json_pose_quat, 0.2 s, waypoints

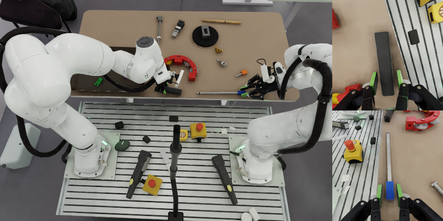R 270 -350 23, -2 81 -58, 100 3 0, 32. L 277 50 23, -4 -20 -98, -98 21 0, 42. Camera -313 9 1073, 41 2 -91, 4 -100 -1
{"right": {"position": [0.270, -0.350, 0.023], "rotation": [0.327, -0.619, -0.640, -0.318], "gripper": 0.032}, "left": {"position": [0.277, 0.050, 0.023], "rotation": [0.080, 0.625, -0.774, 0.068], "gripper": 0.042}}

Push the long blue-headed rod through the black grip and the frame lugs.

{"right": {"position": [0.271, -0.348, 0.017], "rotation": [0.327, -0.619, -0.639, -0.320]}, "left": {"position": [0.277, 0.048, 0.018]}}
